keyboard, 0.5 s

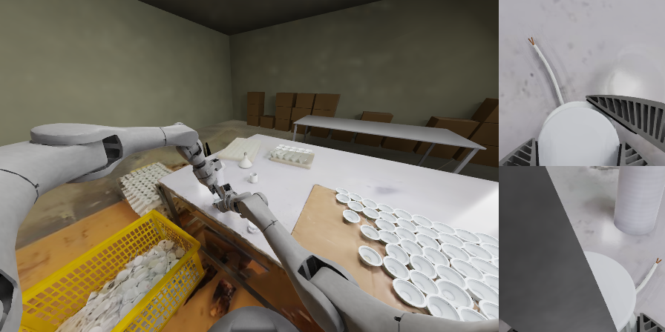R -167 592 606, -46 61 65, 82 0 58, 78. L -178 534 606, 18 96 23, 80 -1 -60, 61. Base. Camera 646, 0 50 87, 100 0 0

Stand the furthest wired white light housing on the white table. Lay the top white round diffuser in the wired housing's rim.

R> f7 w1 x5 L> d2 f18 w2 x5
